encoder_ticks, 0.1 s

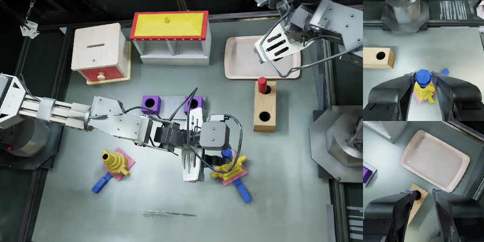R joints -30 -36 36 -13 67 34, 164 -267 222, 37 22 -90, 50 -87 -1, 22. L joints -9 28 -18 9 37 -14, -74 -158 177, -1 -69 -72, -100 1 0, 23. Camera -241 -192 854, 33 20 -92, 7 -98 -18
1701,1643,2457,1898,2808,2436,22,1950,2362,1838,2152,2472,1894,23

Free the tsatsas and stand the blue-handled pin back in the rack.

1701,1643,2457,1898,2808,2436,23,1950,2377,1860,2155,2457,1889,10
